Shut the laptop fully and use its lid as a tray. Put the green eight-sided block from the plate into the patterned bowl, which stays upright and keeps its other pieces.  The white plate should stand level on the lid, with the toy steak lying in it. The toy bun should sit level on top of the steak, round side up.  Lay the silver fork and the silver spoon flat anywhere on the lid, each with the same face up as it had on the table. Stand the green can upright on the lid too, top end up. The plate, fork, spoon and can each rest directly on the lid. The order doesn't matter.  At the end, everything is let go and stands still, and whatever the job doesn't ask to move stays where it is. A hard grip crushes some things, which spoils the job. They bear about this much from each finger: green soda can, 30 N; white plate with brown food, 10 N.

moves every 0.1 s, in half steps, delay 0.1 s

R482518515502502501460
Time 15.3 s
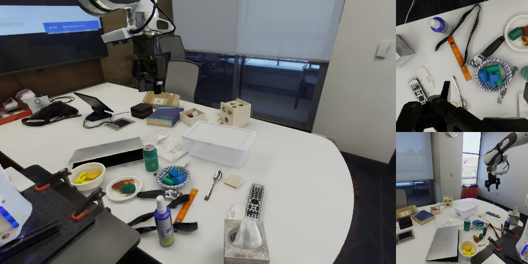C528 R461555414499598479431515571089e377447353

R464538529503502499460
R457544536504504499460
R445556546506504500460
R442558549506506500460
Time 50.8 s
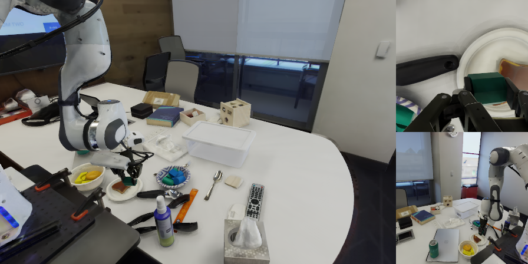C528 R427648425501600502404500528044e411481402

R536472517497558503490
R532488518497558503490
R532496522495558502490
R535500528495558502490
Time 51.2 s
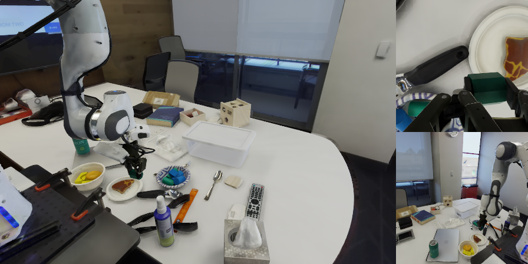C528 R433642427501600502415500553044e413476395

R537500533497558503490
R539500533497560503490
R541500532497560503490
R540500531496560505490
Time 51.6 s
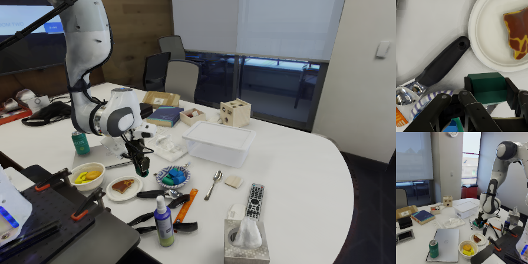C528 R439641430502600501434500575044e413475394

R539502533496560505490
R536502535498558506490
R536504535499558504490
R534506536498558506490
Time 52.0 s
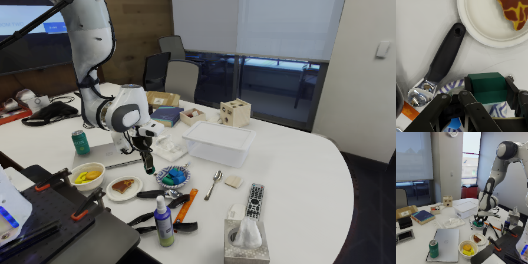C528 R445639433502600501458500591044e413475394

R534508536498560506490
R533508538498560506490
R531512539498560506490
R531514539498558506490
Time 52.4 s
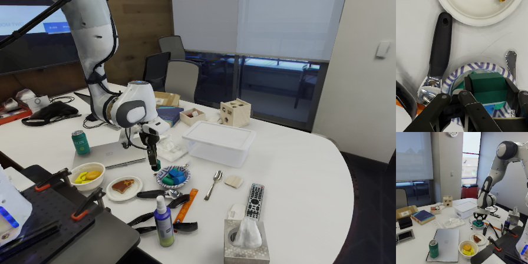C528 R452637437502600501486499599044e413476394

R531524539498558506490
R531534539496558505490
R524552534496548505490
R517562530496536505490
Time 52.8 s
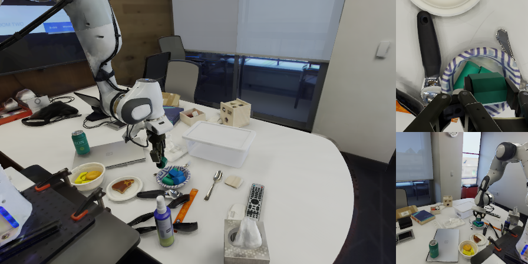C528 R457637440502600502514498599044e414477395

R508566524496526505490
R505564521496520505490
R501554520496514505490
R499546519497510503490
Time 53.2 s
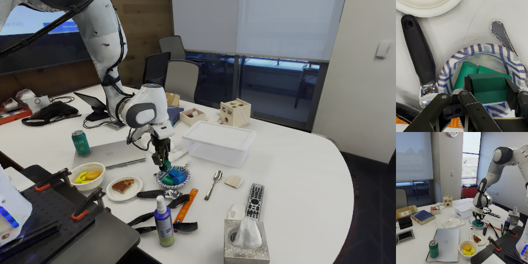C528 R460643441501600501526499597044e416482399

R498542518497506503490
R496540516497504503490
R495542515
R495542515
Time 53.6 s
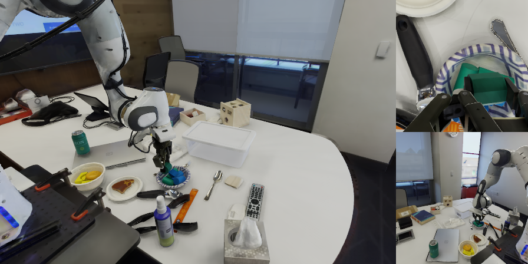C528 R460646442501600500528499596044e417485400

R495538515
R495532515
R495526515
R495524515
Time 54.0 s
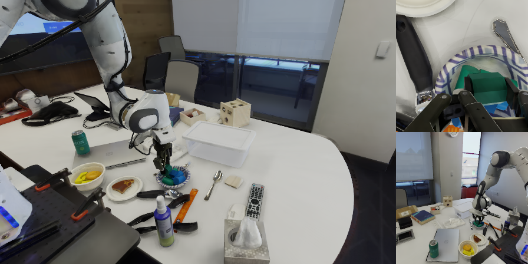C528 R460648442500600500528500596044e417487401

R495522515
R495520513
R497516509
R499508504
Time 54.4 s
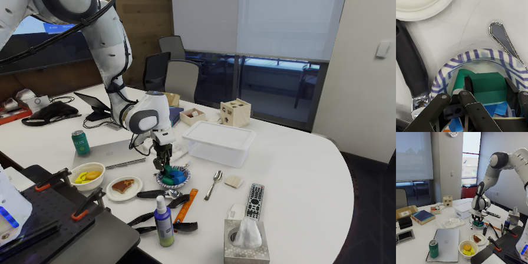C528 R460650444500600500529500596044e417489403

hold
R501498496
R500496494
R500496494
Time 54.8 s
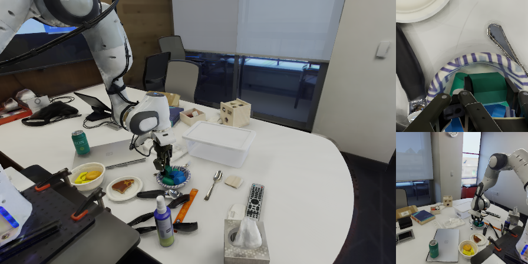C528 R460651444500600500529500596044e417490404

R498496495
R497496497
R499496497
R499496497
R499496497
R499496497
R499496497
R498496499
R499496497
R498496499
R498496499
R496496499
R496498499
R496498499
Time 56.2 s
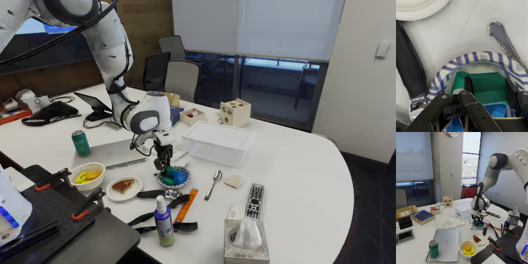C528 R460651444500600499529501596044e417490403

hold
hold
R497500501502502501514
R499502502502502501512
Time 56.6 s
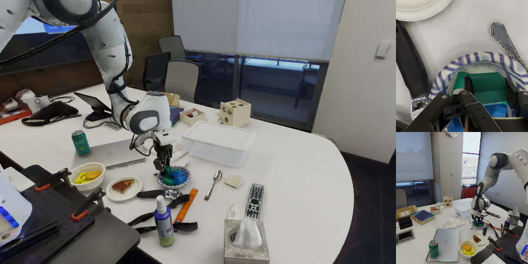C528 R460651443500600499529501596044e417490403

R499502502502502501512
R501502503501500498505
hold
hold
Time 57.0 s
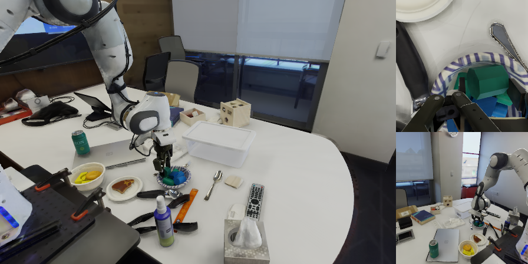C528 R460651443499600499530501596056e418489403

hold
hold
hold
hold
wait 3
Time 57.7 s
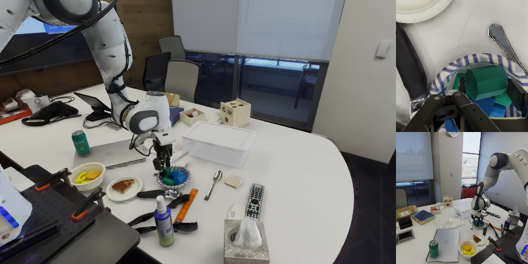C528 R459651444500600500529500596056e417489403

R503502497
R503502497
hold
hold
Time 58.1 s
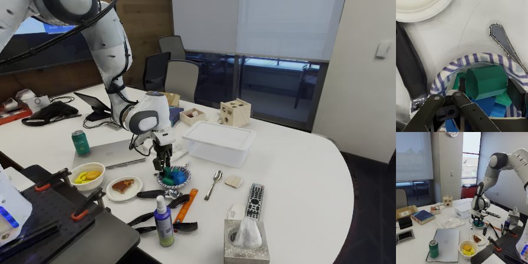C528 R460651444500600500529500596056e417489403

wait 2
R499468502
R499434502
R513416517500488500480
R523404530499472502480
R534426540499458504483
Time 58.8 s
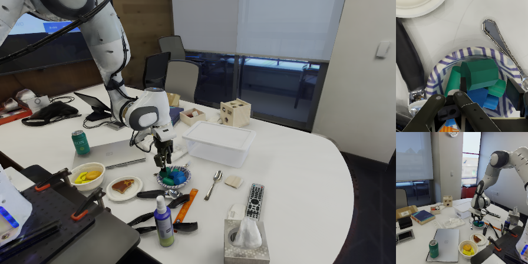C528 R461645446502600501527499596049e416486402

R543454545496448505492
R552480551496446505500
R557498555496444505500
R562508559496442505500
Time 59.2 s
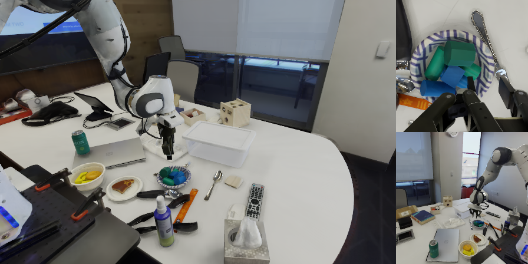C528 R466637453502600501504499600036e415483400

R564514559499442504500
R565524562499444504500
R565530560499446504500
R552528544497460503500
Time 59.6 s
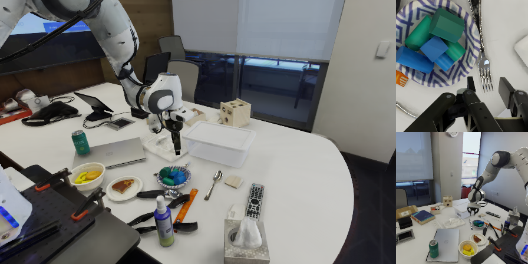C528 R473637461502600501477499597036e419488401

R540540531497472503500
R529546519497482503500
R521548512499486504500
R520544509499488504500
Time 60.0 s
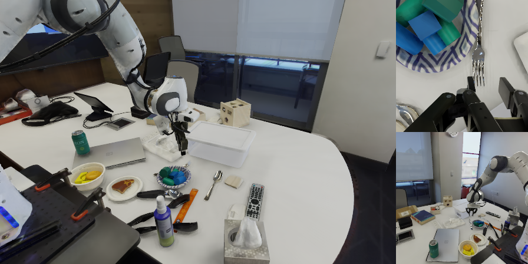C528 R477642465502600501465500594036e422495402

R521538508499490504500
R521530508499494504500
R519524507
R515522505
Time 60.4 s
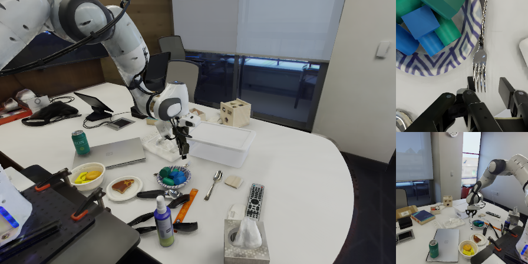C528 R478648466501600500462500593036e424500404

R514522503
R514520503
R514516503
R514510503
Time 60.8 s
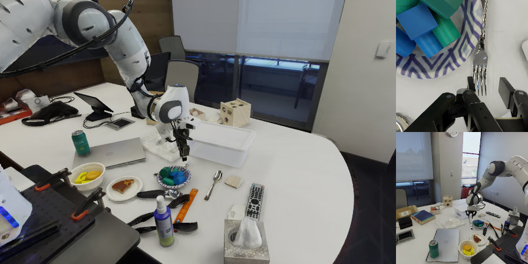C528 R478650466501600500462500593036e424502404

R514506503
R514502503
R514502503
R515502501
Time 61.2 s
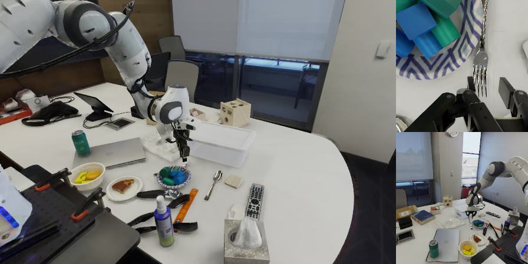C528 R478651467501600500462500593036e425503404

R511502500
R509502499
hold
hold
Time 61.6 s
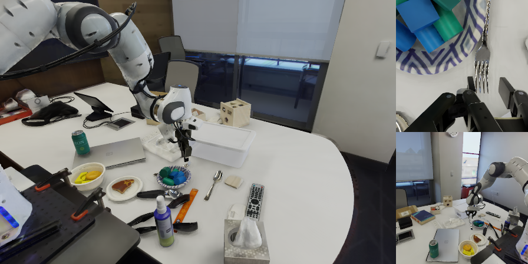C528 R480651466500600500461500592036e426504403

R496500501
R496500501
hold
hold
